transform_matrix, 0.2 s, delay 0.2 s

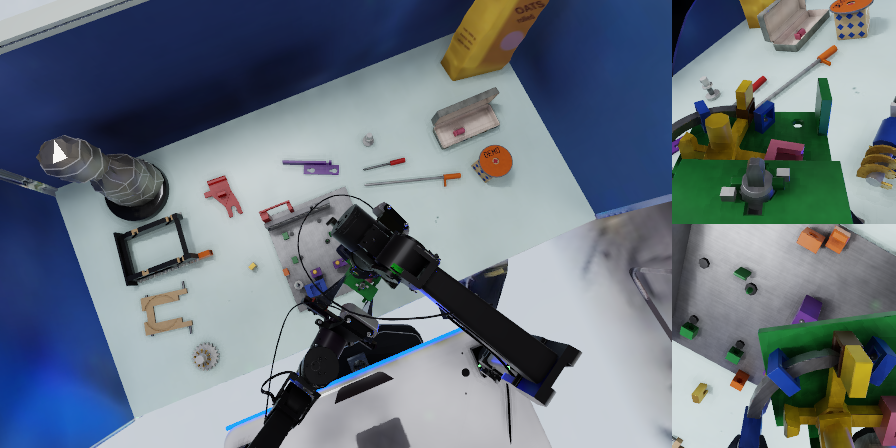R 330 -82 184, 17 24 -96, -89 -37 -26, 7. L 259 -69 151, 59 -74 -32, -80 -53 -27, 68. Camera 284 -35 968, 14 -6 -99, -37 -93 0
right matrix: 0.418 -0.892 0.174 0.330 -0.897 -0.373 0.238 -0.082 -0.148 -0.255 -0.956 0.184; gripper: 0.007
left matrix: -0.033 -0.804 0.594 0.259 -0.417 -0.529 -0.739 -0.069 0.908 -0.272 -0.317 0.151; gripper: 0.068

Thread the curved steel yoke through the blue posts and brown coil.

right matrix: 0.252 -0.952 0.175 0.332 -0.949 -0.207 0.238 -0.088 -0.190 -0.226 -0.955 0.182; gripper: 0.000
left matrix: -0.033 -0.803 0.595 0.259 -0.416 -0.530 -0.739 -0.068 0.909 -0.272 -0.317 0.151; gripper: 0.027
